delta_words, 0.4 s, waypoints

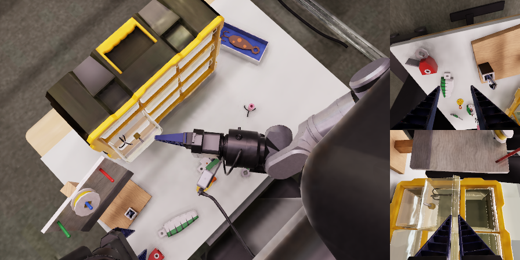R -85 820 140, -100 8 6, -8 -100 0, 13. L -146 929 -108, 20 96 19, -56 -4 83, 55. Camera 1016, 0 98 19, 100 0 0

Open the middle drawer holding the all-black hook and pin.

R right 19 near 19 tipaway 0 close 13 L right 0 open 1
